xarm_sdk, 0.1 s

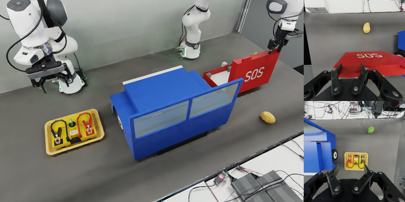R 567 -555 480, 2 1 -100, 1 -100 -1, 84. L 595 730 332, 6 -2 -100, -1 -100 2, 66. Camera 1335 -459 1077, -64 29 -71, 41 91 0
right.set_servo_cartesian([567.0, -554.9, 480.1, -179.5, -1.0, 0.3])
right.set_gripper_position(844)
left.set_servo_cartesian([595.1, 729.5, 332.3, 178.9, -3.6, -0.3])
left.set_gripper_position(661)

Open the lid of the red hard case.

right.set_servo_cartesian([567.0, -554.9, 480.1, -179.5, -1.1, 0.3])
right.set_gripper_position(850)
left.set_servo_cartesian([647.6, 734.9, 319.7, 180.0, -4.8, 1.0])
left.set_gripper_position(263)
